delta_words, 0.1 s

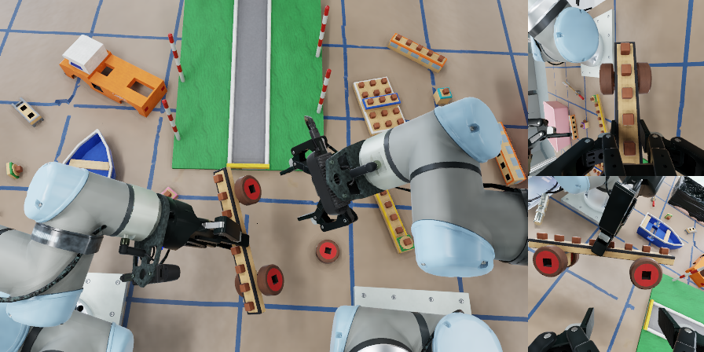R 57 637 235, -59 80 3, -36 -30 89, 79. L -40 679 164, 71 71 -3, -71 71 3, 32. Camera 900, 1 92 39, 100 -1 0

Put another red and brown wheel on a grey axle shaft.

R right 15 down 20 near 7 tipright 5 open 1 L right 0 close 32
